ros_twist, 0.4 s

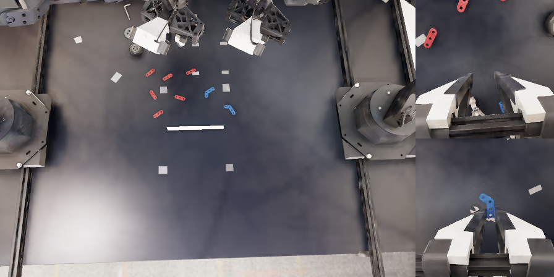R 218 -150 63, 1 3 -100, 48 88 3, 9. L 232 48 46, -1 2 -100, 48 88 1, 26. Camera -232 -22 785, 25 -1 -97, -3 -100 0

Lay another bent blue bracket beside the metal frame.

right_twist: {linear: {x: 0.095, y: -0.018, z: 0.009}, angular: {x: -0.01, y: 0.00, z: 0.10}}
right_gripper: {position: 0.002}
left_twist: {linear: {x: -0.103, y: -0.047, z: 0.001}, angular: {x: 0.00, y: 0.00, z: -0.22}}
left_gripper: {position: 0.027}
